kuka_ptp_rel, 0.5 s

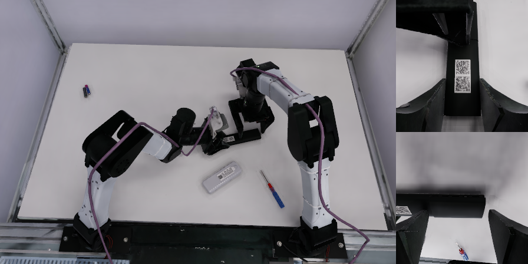R joints 21 127 103 -66 -2 6, 360 -157 30, -2 2 -100, 26 -97 -3, 76. L joints -39 121 53 47 34 12, 328 -70 18, 25 -92 -31, -96 -26 0, 40. Camera -163 6 945, 49 1 -87, 2 -100 0

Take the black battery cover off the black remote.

R: PTP_REL {A1 0.02, A2 -0.21, A3 -0.36, A4 0.36, A5 -0.05, A6 0.00}
R: GRIP(51.7)
L: GRIP(24.7)
